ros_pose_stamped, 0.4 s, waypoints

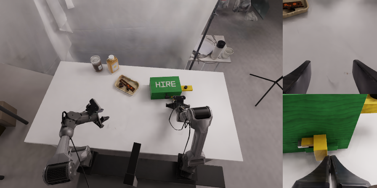R 417 -260 24, 81 1 -59, 1 -100 0, 0. L 221 210 171, 46 -53 -71, -75 -66 0, 55. Camera -150 -30 1059, 51 2 -86, 6 -100 1
right_pose: {position: {x: 0.4174, y: -0.2599, z: 0.0240}, orientation: {x: -0.892, y: -0.003, z: -0.452, w: 0.003}}
right_gripper: {position: 0.0000}
left_pose: {position: {x: 0.2209, y: 0.2096, z: 0.1712}, orientation: {x: 0.841, y: -0.382, z: 0.348, w: 0.160}}
left_gripper: {position: 0.0547}

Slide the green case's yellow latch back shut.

right_pose: {position: {x: 0.4227, y: -0.2524, z: 0.0284}, orientation: {x: -0.888, y: -0.011, z: -0.460, w: 0.006}}
left_pose: {position: {x: 0.2208, y: 0.2096, z: 0.1711}, orientation: {x: 0.841, y: -0.383, z: 0.348, w: 0.159}}
left_gripper: {position: 0.0548}
